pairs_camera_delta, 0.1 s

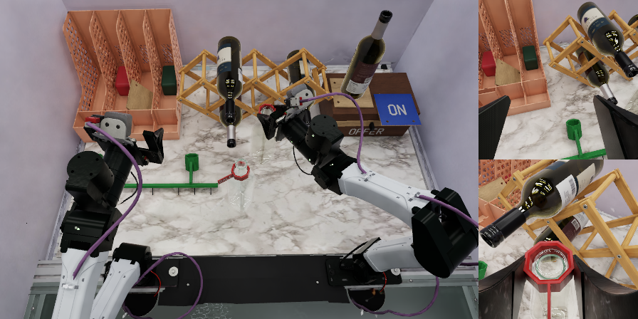R 74 -126 863, -59 -71 38, 80 -51 31, 44. L -219 -70 728, 19 -86 48, 98 17 -9, 86. Camera 941, 0 -49 -87

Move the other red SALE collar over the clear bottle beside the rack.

R: position x=-2 y=+11 z=+25 rotation rx=-0.5 ry=+0.4 rz=-0.3 grip=-44 | L: position x=+0 y=+0 z=+0 rotation rx=-0.1 ry=-0.1 rz=+0.1
